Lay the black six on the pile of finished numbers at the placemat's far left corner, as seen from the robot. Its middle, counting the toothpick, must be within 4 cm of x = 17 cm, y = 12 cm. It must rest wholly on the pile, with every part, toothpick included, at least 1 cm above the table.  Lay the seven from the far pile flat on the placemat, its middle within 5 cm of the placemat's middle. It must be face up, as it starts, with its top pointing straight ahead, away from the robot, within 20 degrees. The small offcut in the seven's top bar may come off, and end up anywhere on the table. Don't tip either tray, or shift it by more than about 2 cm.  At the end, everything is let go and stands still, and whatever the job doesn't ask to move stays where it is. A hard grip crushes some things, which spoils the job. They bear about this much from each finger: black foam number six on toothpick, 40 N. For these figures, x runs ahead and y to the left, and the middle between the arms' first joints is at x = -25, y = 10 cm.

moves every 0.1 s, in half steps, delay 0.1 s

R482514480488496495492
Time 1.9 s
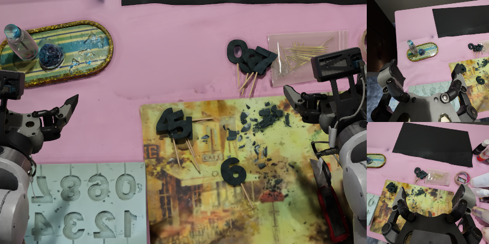C579 R557743317478560577597506524121e580734198 L439732310513554583599498486120e438730187

R464530461477492490492
R452530454475488488486
R451532452475488488490
R465520469483492492494
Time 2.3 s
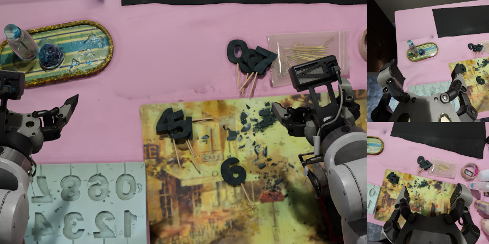C579 R551749309479573564596503528109e579735200 L439732310513554583599498486120e438730187

R465520469481492492491e508500521
R460528459475492490492e509500529
R467522469483492492494
R467522469483492490490
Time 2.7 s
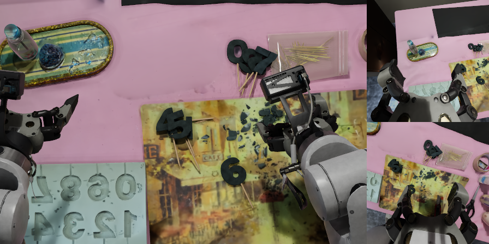C579 R544754301480583552594502533098e583733206 L439732310513554583599498486120e438730187

R462532457475490488491
R491528469482488480494e644416619
R500526476484490479490e582416609
R471530465479488486491
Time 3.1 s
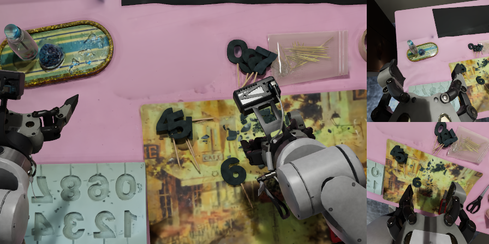C579 R537759294482590539593503536089e603724221 L439732310513554583599498486120e438730187

R482524478485490485494
R478526478483492488490e499452574
R471538467477490488491
R478530478485492489494
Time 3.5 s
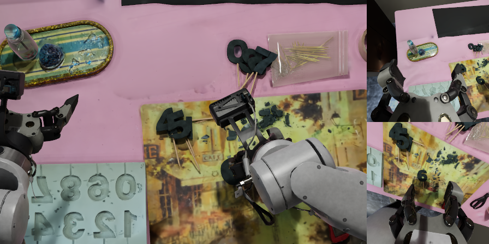C579 R531765286488597521591502542076e607712239 L439732310513554583599498486120e438730187

R480528484485492491491e478480542
R480532482483492492492e475486538
R483532488487494491494
R485526489489496495500
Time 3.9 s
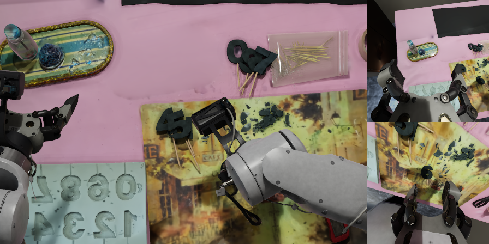C579 R528772282493599510588501547066e602709248 L439732310513554583599498486120e438730187

R491524489490496497494
R495522492490496497494e490480525
R495518494492496497500e493474531
R501512506497498494500
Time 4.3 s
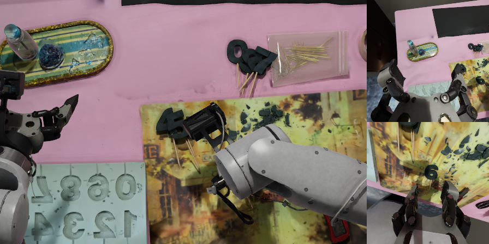C579 R526776279495600502587503549060e599708251 L439732310513554583599498486120e438730187

R498512502496498496500
R498514496494498497500
R498514496494498497500e492478521
R498510496e496472524
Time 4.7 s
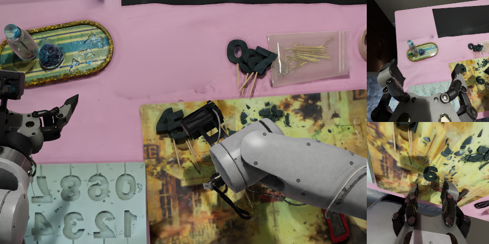C579 R525779279498600498587503550060e597706254 L439732310513554583599498486120e438730187

R503502506
hold
hold
hold
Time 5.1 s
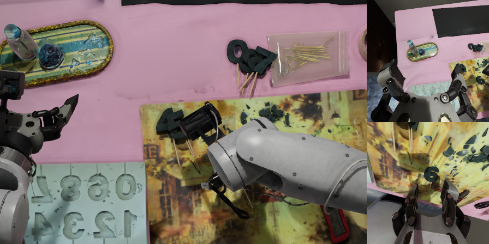C579 R525779280499600497586503551060e597703256 L439732310513554583599498486120e438730187

R502516502
R502530504
R502528498
R500524496e497494506
R500520498e497490510
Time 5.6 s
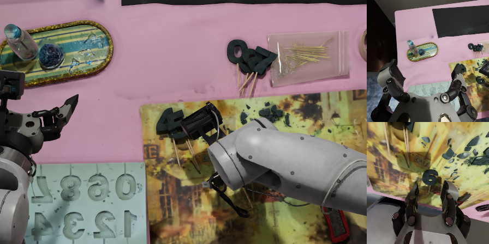C579 R526784280498600497586503550060e596704256 L439732310513554583599498486120e438730187

R502516502
R500514502
R498512498
R500512496
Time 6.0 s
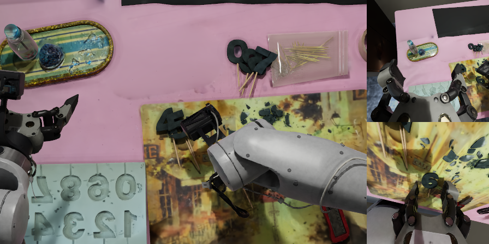C579 R526787280499600498586502550060e595703257 L439732310513554583599498486120e438730187

R498514498e499494506
R500514498e497492508
R502506500500500500494
R500502500500500500494
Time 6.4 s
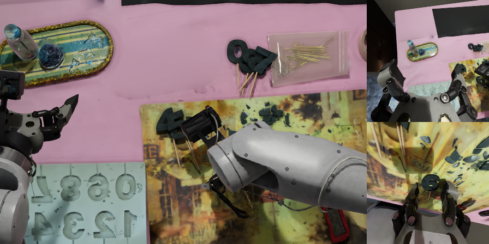C579 R526789280499600497586503550059e595703257 L439732310513554583599498486120e438730187

R500500500500500500488
R500500500500500500488
R498500500500500500488
R498500500500500500488
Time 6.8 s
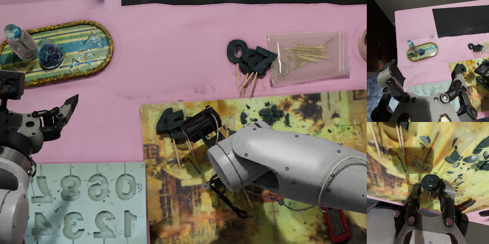C579 R526789280499600497586503550045e595703257 L439732310513554583599498486120e438730187

R500500500500500500488
R500500500500500500488
R500500500500500500494
R500500500500500500494
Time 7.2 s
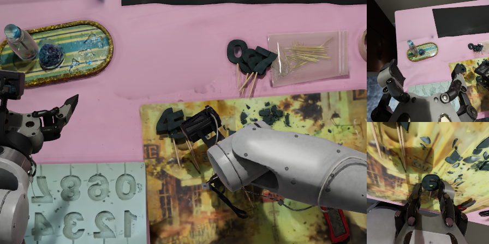C579 R526789280498600497586503550042e595703257 L439732310513554583599498486120e438730187

R500500500500500500494
R500500500500500500504
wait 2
R500478500
R500454500500504500500
R480436518502508500500
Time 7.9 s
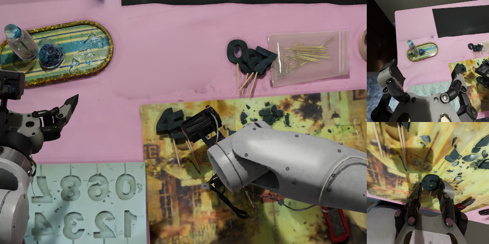C579 R526787280499600497587503550042e595702258 L439732310513554583599498486120e438730187

R461430536502510502500
R444454547502508502500
R440482552502508502500e439482534
R442496546500508500500e436484530
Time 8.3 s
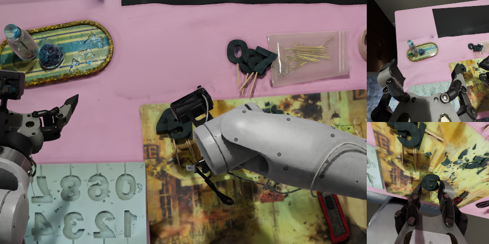C579 R519777286498600498590503544042e590698263 L439732310513554583599498486120e438730187

R444496551502508500500
R440496550500508500500
R446496541500506502500
R449500537
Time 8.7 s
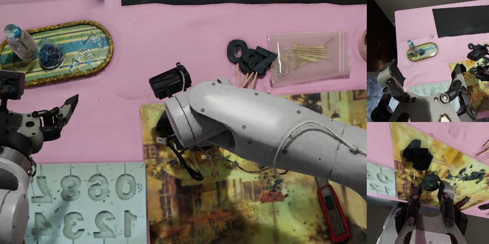C579 R508777295498600498592502538042e577696267 L439732310513554583599498486120e438730187

R457504532e443486511
R461504530e445482511
R480502520
R487510511
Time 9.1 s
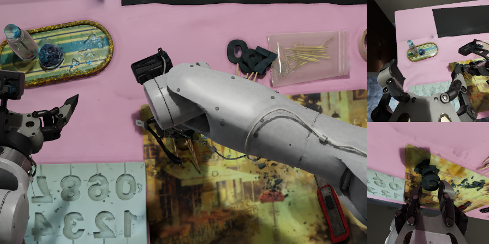C579 R501778301498600498593503538042e567695269 L439732310513554583599498486120e438730187

R489516509
R487518507
R488516503
R490514501
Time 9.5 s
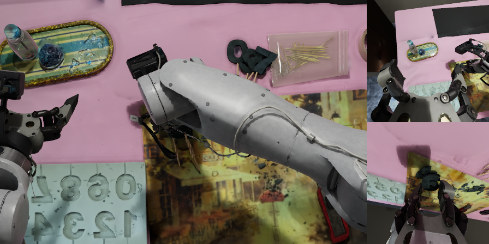C579 R499781304498600498593503538042e563695268 L439732310513554583599498486120e438730187

R494514501
R498514500e488496501
R498514498e490496501
R500510502
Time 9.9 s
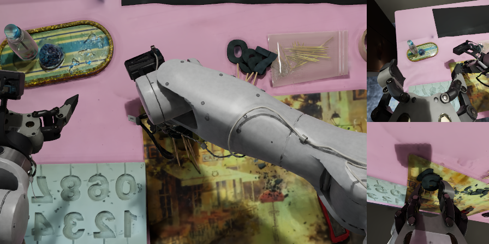C579 R498783304497600498593503537042e561695268 L439732310513554583599498486120e438730187

R498506500
R498504498
hold
hold
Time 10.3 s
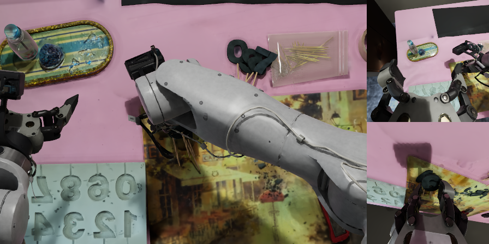C579 R498784304498600498593503538042e560695268 L439732310513554583599498486120e438730187

hold
R500500498500500500517
R500500498500500500517
R500500498500500500513
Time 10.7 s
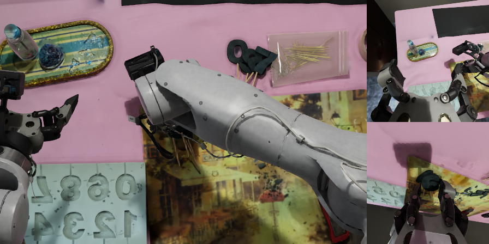C579 R497784304498600498593503538050e560695268 L439732310513554583599498486120e438730187

hold
hold
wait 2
R504468502
R507438505498502500500
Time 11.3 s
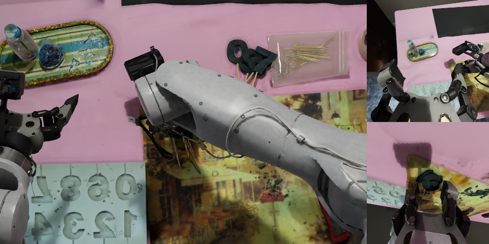C579 R498784304498600498593503538058e561695268 L439732310513554583599498486120e438730187

R518434516497514508500
R526450524495528516500
R543472528492534519500
R547484530490534519500
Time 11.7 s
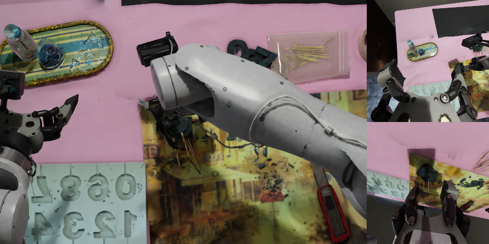C579 R500774305492600496595508528058e568692270 L439732310513554583599498486120e438730187

R551496531489536515496
R553500531491538515500
R555502531491538513492
R557502531491538509494
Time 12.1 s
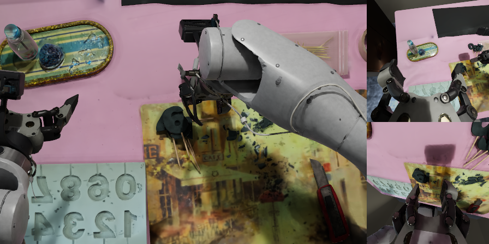C579 R510772312478597493598522500054e580695268 L439732310513554583599498486120e438730187

R555500533493538507491
R555500535492538505493
R557500535494540503490
R557500535496540498493
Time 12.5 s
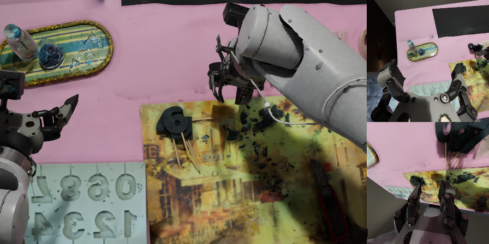C579 R520772318472596495593525473044e586696265 L439732310513554583599498486120e438730187

R557502533498540496491
R553500533499538494494
R542498524501522492500
R547498528503522490500e514434521
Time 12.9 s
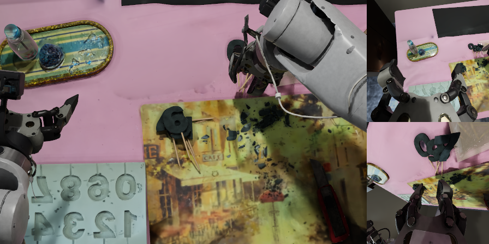C579 R528773323472596499584524450034e590692266 L439732310513554583599498486120e438730187

R549500530505524489500
R543502526505520489500
R526500516501512494500
R515504511502510496500
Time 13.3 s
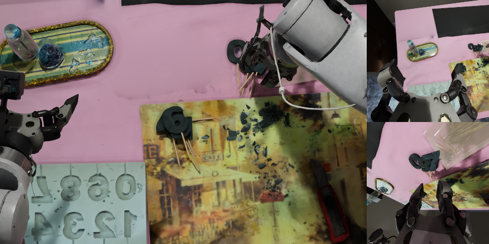C579 R535773328478597505577520439034e592684268 L439732310513554583599498486120e438730187

R511508511504512496500
R509510509504510496500
R505508508502508498500
R505508508502508498500
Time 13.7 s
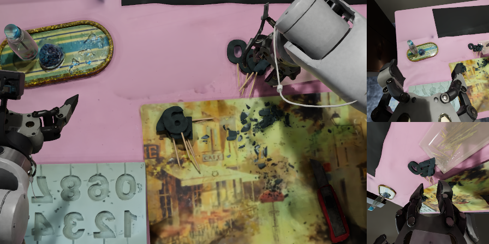C579 R538775330481598508572519434034e592683269 L439732310513554583599498486120e438730187

R507512505502510496500e492490505
R506512503500510498500e491488507
R505502506
R503498506
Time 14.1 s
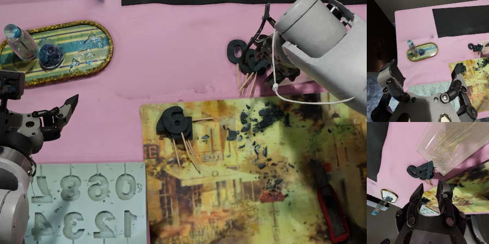C579 R539777330483598509568518429034e591682269 L439732310513554583599498486120e438730187

R498498504
R498498502
R498498502
R496498502
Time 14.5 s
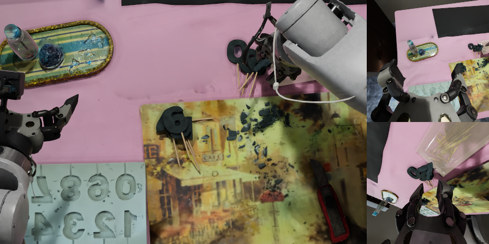C579 R539777331484598510568518429034e591682269 L439732310513554583599498486120e438730187

hold
hold
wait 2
R498516502502498500500
R494528505
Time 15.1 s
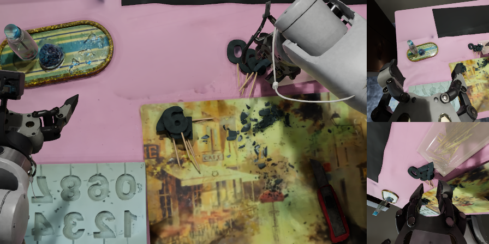C579 R538777331483598510568519429034e590682270 L439732310513554583599498486120e438730187

R498530500500498500500
R496524500
R498522500500498500500e481492508
R498522498e479490510
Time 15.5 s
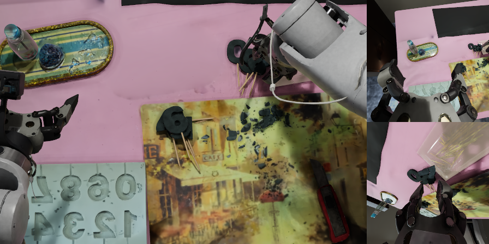C579 R537782332482598511568520430034e587683270 L439732310513554583599498486120e438730187

R504516502
R500510504
R498510500
R498514498
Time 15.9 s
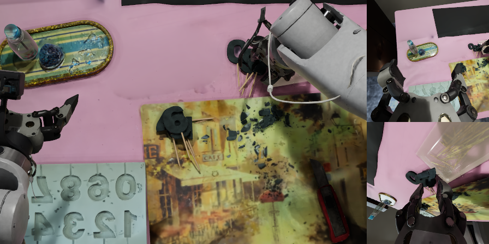C579 R537785332482598511569520431034e585682271 L439732310513554583599498486120e438730187

R500516500
R500512500500498500494e486496505
R500506498500498500494e490492505
R504502498500498498488
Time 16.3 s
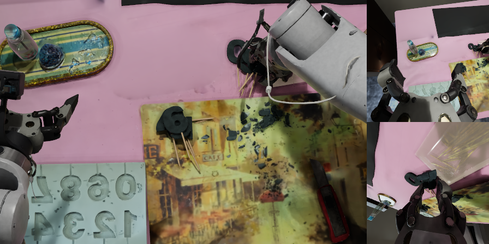C579 R537787333481598511569521431031e583683271 L439732310513554583599498486120e438730187

R502502498498500500488
R500502498498500500488
R500502500500500500489
R500502498500500500490
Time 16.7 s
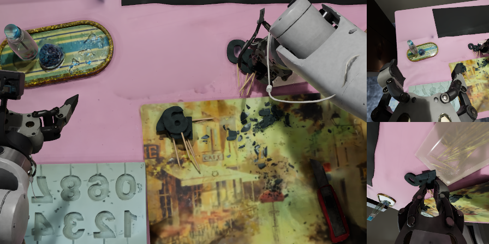C579 R537787333481598510569520431018e582682272 L439732310513554583599498486120e438730187

R500502498500500500494
R500500498500500500494
R500500500500500500494
R500500500500500500504
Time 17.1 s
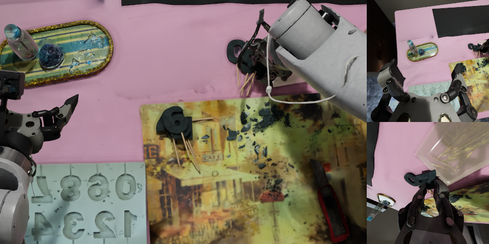C579 R537787332482598510570520431017e583682272 L439732310513554583599498486120e438730187

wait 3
R503478494
R507456489
R507446471500494498500
R506452451500486496500
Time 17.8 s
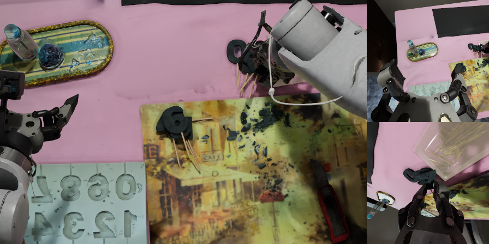C579 R538783330483598510570519432017e587679271 L439732310513554583599498486120e438730187

R501466450500486498500
R503482447500484496500e524458498
R502492436497482494500e516458499
R502494432499480492500
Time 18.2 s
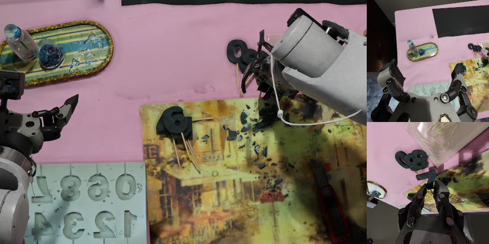C579 R538778318484599507578517439017e594672270 L439732310513554583599498486120e438730187

R500494432499480494500
R501496428497480494500
R500498430497480494500e504468500
R500498432499480494500e498464502
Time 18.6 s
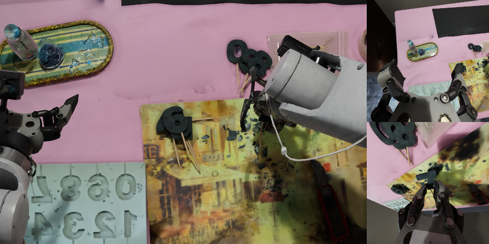C579 R538777304488599503586512451017e598668269 L439732310513554583599498486120e438730187

R502496430499478492500
R498494430499480492500
R500496430499480492500
R497498428497480494500e484470505
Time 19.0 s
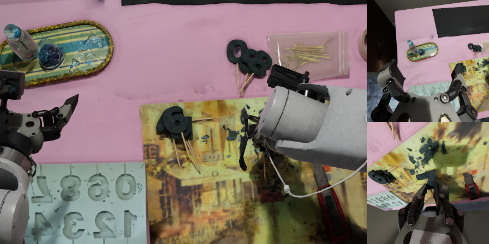C579 R538777290493600502593507464017e597663269 L439732310513554583599498486120e438730187

R498500436497482494500e477466508
R502512452499486494500
R498526460500490496500
R501530464498492498500e471500511
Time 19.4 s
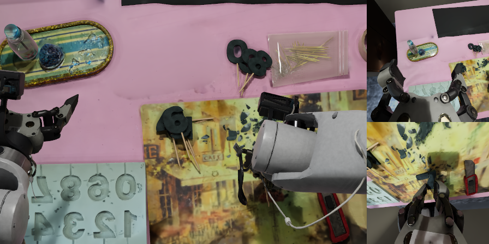C579 R538779278496600500596503474017e594660270 L439732310513554583599498486120e438730187

R500518478e471486511
R503516494
R500518500
R502522500
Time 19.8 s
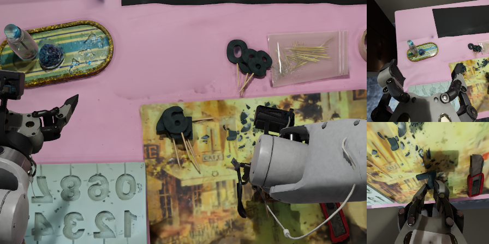C579 R538782274497600499597503476017e590660272 L439732310513554583599498486120e438730187

R502520500
R500516502e478498506
R500514502e476494506
R502512504
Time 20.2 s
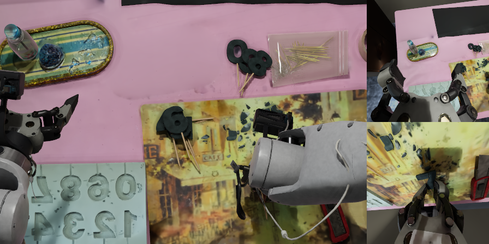C579 R538786273496600499597503476017e588662273 L439732310513554583599498486120e438730187

R502512502
R500512500
R500506502
hold
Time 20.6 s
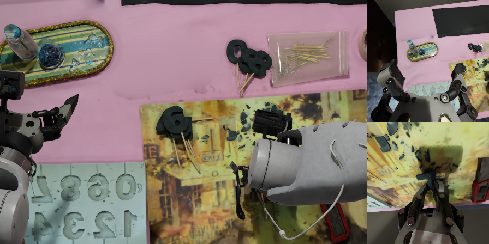C579 R538789274497600499597503476017e586663273 L439732310513554583599498486120e438730187

hold
hold
R500500502502500500514
R500500502502500500513
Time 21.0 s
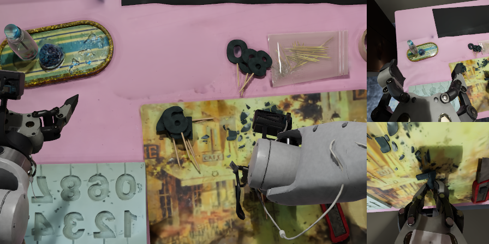C579 R538789274497600499597503476018e586663273 L439732310513554583599498486120e438730187

R500500500500500500510
hold
hold
hold
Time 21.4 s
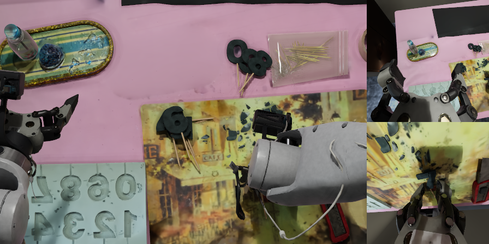C579 R538789274497600499597503476029e586662273 L439732310513554583599498486120e438730187

hold
R500480498
R499458494
R497438492
R495430492
R493432493
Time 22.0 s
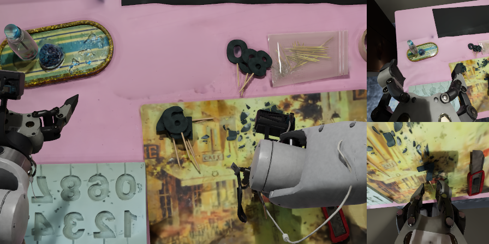C579 R538781272498600499597502476029e588657272 L439732310513554583599498486120e438730187

R493440495
R496466498e495464494
R498486500e490478499
hold
